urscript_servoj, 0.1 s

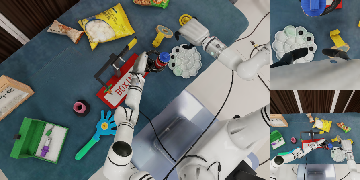R joints 33 -73 21 -129 -28 83 -67, 391 -254 159, 16 24 -96, 99 -4 15, 30, tips 1 99 120, -13 126 147, -18 69 92, -34 75 80, -51 77 69. L joints -76 -110 -12 -49 86 30 -66, 393 -147 119, -52 -83 -20, 86 -50 -13, 50, tips 0 91 126, 16 135 147, 20 69 88, 37 74 78, 53 77 69. Camera 256 158 1052, 13 -14 -98, -69 -73 1
servoj([0.5798, -1.2687, 0.3585, -2.2577, -0.4847, 1.4550, -1.1706]) # right
rq_move(182) # right
set_thumb([0.001, 0.099, 0.120]) # right
set_index([-0.013, 0.126, 0.147]) # right
set_middle([-0.018, 0.069, 0.092]) # right
set_ring([-0.034, 0.075, 0.080]) # right
set_little([-0.051, 0.077, 0.069]) # right
servoj([-1.3283, -1.9236, -0.2095, -0.8628, 1.5002, 0.5211, -1.1527]) # left
rq_move(133) # left
set_thumb([0.000, 0.091, 0.126]) # left
set_index([0.016, 0.135, 0.147]) # left
set_middle([0.020, 0.069, 0.088]) # left
set_ring([0.037, 0.074, 0.078]) # left
set_little([0.053, 0.077, 0.069]) # left

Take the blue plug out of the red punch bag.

servoj([0.7562, -1.3275, 0.4834, -2.2833, -0.2084, 1.5853, -1.2818]) # right
rq_move(187) # right
set_index([-0.013, 0.127, 0.147]) # right
rq_move(255) # left
